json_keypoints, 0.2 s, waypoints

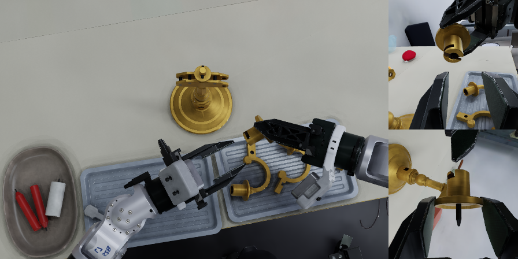R 276 -79 164, 50 81 -31, -2 37 93, 44. L 250 -27 141, 30 -95 -1, -95 -30 -9, 32. Camera 142 50 822, 22 -4 -97, -19 -98 0
{"right": {"points": [215.1, -175.5, 201.1, 276.3, -90.2, 134.7, 274.9, -66.8, 194.2]}, "left": {"points": [213.8, 87.6, 141.2, 224.7, -34.7, 138.3, 274.6, -19.1, 142.9]}}

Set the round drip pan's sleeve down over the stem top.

{"right": {"points": [223.2, -164.8, 212.6, 287.4, -83.8, 146.4, 282.9, -59.8, 191.1]}, "left": {"points": [222.0, 121.2, 149.9, 234.0, -1.2, 149.9, 284.7, 15.4, 153.0]}}
